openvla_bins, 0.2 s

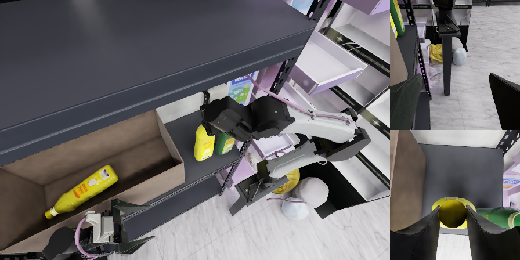R 41 -31 619, -46 -33 82, 85 -44 30, 31. L -145 280 563, 95 -28 12, 29 77 -57, 86. Camera 800, 0 -55 -84

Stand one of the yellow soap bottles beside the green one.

133 128 128 129 125 128 0 128 128 128 128 128 128 255
